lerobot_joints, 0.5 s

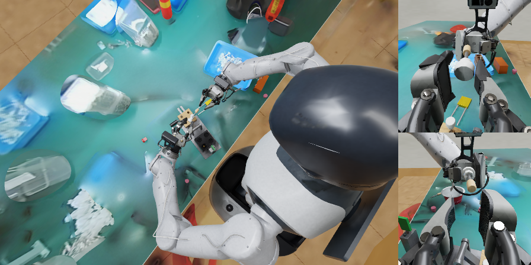R joints -28 -50 -7 -64 -62 -43 -68, 396 -57 241, -1 98 20, 100 1 0, 27. L joints 45 -55 -15 -65 65 -38 61, 396 39 246, 14 -95 27, -99 -13 2, 21. Camera 215 203 1179, 12 -16 -98, -77 -63 1
{"right_j1.pos": -27.6, "right_j2.pos": -49.5, "right_j3.pos": -6.7, "right_j4.pos": -63.8, "right_j5.pos": -62.2, "right_j6.pos": -43.3, "right_j7.pos": -67.9, "right_grip.pos": 22, "left_j1.pos": 44.5, "left_j2.pos": -54.7, "left_j3.pos": -14.8, "left_j4.pos": -65.4, "left_j5.pos": 65.1, "left_j6.pos": -38.4, "left_j7.pos": 61.3, "left_grip.pos": 18}

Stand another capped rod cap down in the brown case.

{"right_j1.pos": -26.0, "right_j2.pos": -53.5, "right_j3.pos": -6.7, "right_j4.pos": -61.9, "right_j5.pos": -61.9, "right_j6.pos": -45.8, "right_j7.pos": -66.5, "right_grip.pos": 22, "left_j1.pos": 44.5, "left_j2.pos": -54.7, "left_j3.pos": -14.8, "left_j4.pos": -65.4, "left_j5.pos": 65.1, "left_j6.pos": -38.4, "left_j7.pos": 61.3, "left_grip.pos": 8}
